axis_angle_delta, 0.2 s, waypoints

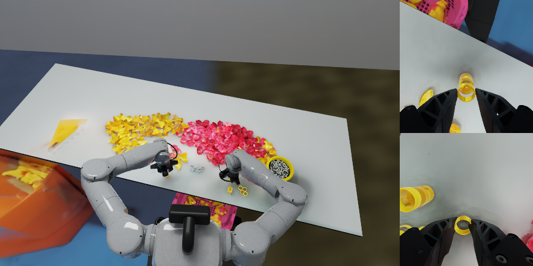R 412 -207 27, 0 0 -100, 90 43 0, 23. L 417 172 65, 0 0 -100, -26 97 0, 23. Camera -116 -28 1301, 55 1 -84, 6 -100 2

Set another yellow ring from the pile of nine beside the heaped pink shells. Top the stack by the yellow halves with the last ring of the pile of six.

right position: 0.0 0.1 0.1; rotation: 0.85 0.48 -0.21 0.3; gripper: 1.3
left position: 0.0 0.0 0.0; rotation: 1.00 0.07 0.03 0.1; gripper: 1.6
